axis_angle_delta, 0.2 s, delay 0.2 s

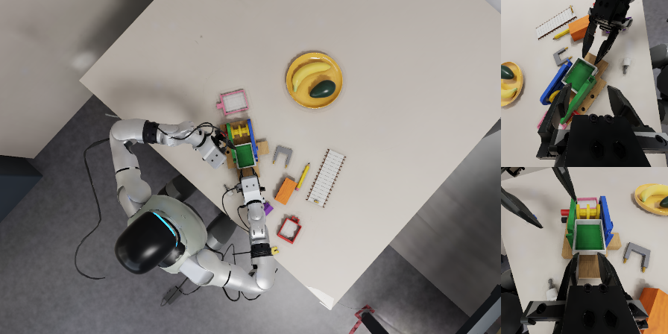R 283 -31 72, 48 73 -48, 84 -55 0, 31. L 273 48 116, 21 -67 -71, -96 1 -29, 61. Camera 266 -65 1327, 3 3 -100, 71 -70 0

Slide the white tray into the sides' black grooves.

right position: 0.7 0.9 -0.2; rotation: -0.63 0.41 -0.66 0.8; gripper: 3.0
left position: 0.0 0.0 0.0; rotation: -0.49 0.30 -0.82 0.1; gripper: 6.0
